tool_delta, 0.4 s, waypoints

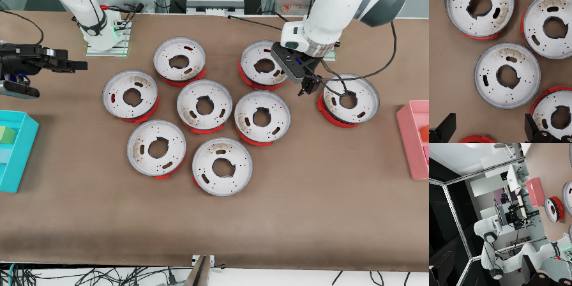R -338 540 402, 100 -1 -2, 2 94 34, 87. L 250 712 447, -4 100 -3, -51 0 86, 88. Camera 1056, 0 95 33, 100 0 0

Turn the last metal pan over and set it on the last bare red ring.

R500500500500500500501 L455475485500494476500
